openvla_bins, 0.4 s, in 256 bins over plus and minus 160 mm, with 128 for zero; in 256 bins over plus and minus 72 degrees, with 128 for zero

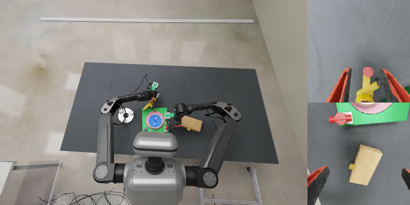R 166 118 1010, 2 31 95, 4 -95 31, 97. L 6 -88 1185, 24 -19 95, 90 40 -15, 40. Camera 1225, 0 -37 -93

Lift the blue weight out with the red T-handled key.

117 137 138 122 113 90 255 128 128 128 128 128 128 106
